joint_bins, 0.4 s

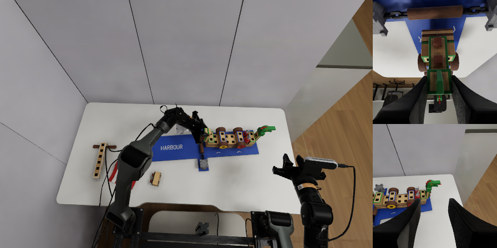R joints -5 25 -43 -2 48 1, 190 -330 355, 89 -9 -46, -10 -99 -1, 40. L joints -27 124 -97 -40 53 -104, 388 -37 163, 6 -63 -78, 100 9 1, 31. Camera -82 42 1089, 48 1 -88, 2 -100 0

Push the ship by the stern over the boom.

128 128 128 128 128 128 102 121 137 110 132 130 116 52
